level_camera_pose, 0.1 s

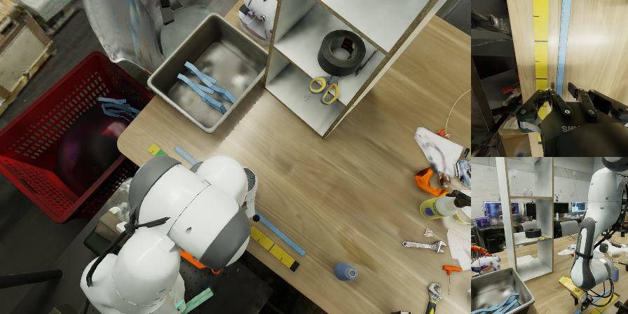R 19 1274 173, -3 100 -1, 61 3 79, 36. Camera 1320, 1 97 24, 100 -1 0
R505818293497600499561503579036

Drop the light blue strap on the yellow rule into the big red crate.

R505824294500600500564500577035
